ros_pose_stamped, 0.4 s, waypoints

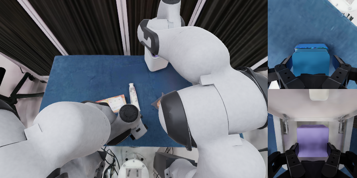R 638 -86 154, 0 -2 -100, 44 -90 2, 60. L 217 40 25, 0 1 -100, -69 73 1, 85. Camera 116 -1 863, 36 6 -93, 10 -99 -2
right_pose: {position: {x: 0.6381, y: -0.0864, z: 0.1538}, orientation: {x: 0.974, y: 0.227, z: -0.002, w: 0.009}}
right_gripper: {position: 0.0600}
left_pose: {position: {x: 0.2173, y: 0.0396, z: 0.0254}, orientation: {x: 0.369, y: -0.930, z: -0.003, w: 0.000}}
left_gripper: {position: 0.0848}

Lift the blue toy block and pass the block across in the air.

right_pose: {position: {x: 0.6448, y: -0.0841, z: 0.1503}, orientation: {x: 0.975, y: 0.223, z: -0.001, w: -0.002}}
right_gripper: {position: 0.0719}
left_pose: {position: {x: 0.2209, y: 0.0387, z: 0.0274}, orientation: {x: 0.369, y: -0.930, z: -0.002, w: -0.002}}
left_gripper: {position: 0.0249}
